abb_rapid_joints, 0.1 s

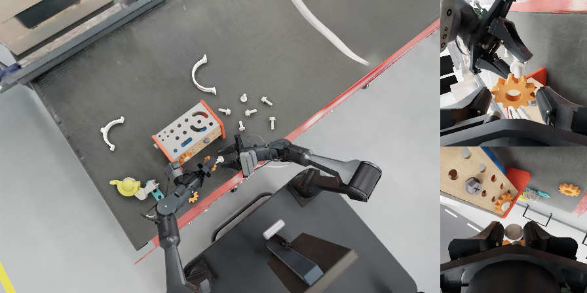R joints 17 75 -29 -70 -40 22, 281 -68 155, 54 77 -33, -82 39 -43, 25. L joints -17 87 -60 -71 50 18, 290 -7 196, 20 -86 -48, 9 50 -86, 55. Camera 165 47 1021, 18 -15 -97, -64 -77 1
T_ROB_R: MoveAbsJ [16.7,74.8,-29.1,-70.4,-39.9,22.3], vmax, fine, tool0;
T_ROB_R: g_MoveTo 25.2;
T_ROB_L: MoveAbsJ [-17.5,86.9,-60.0,-71.0,49.6,17.8], vmax, fine, tool0;
T_ROB_L: g_MoveTo 54.6;

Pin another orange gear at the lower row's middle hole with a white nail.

T_ROB_R: MoveAbsJ [16.7,74.8,-29.1,-70.3,-39.9,22.3], vmax, fine, tool0;
T_ROB_R: g_MoveTo 0.0;
T_ROB_L: MoveAbsJ [-19.7,86.8,-58.7,-70.7,45.8,16.9], vmax, fine, tool0;
T_ROB_L: g_MoveTo 13.8;
